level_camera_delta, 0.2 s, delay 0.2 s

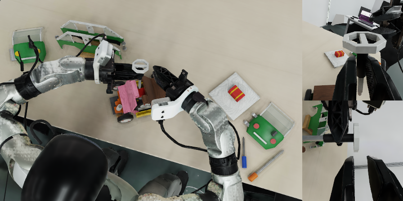R 13 650 277, -67 19 71, 5 -95 30, 17. L -31 679 289, 100 3 -2, -1 -29 -96, 11. Camera 928, 0 95 30, 100 0 0

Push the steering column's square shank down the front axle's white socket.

R504498494500499500501 L500500500500500500489
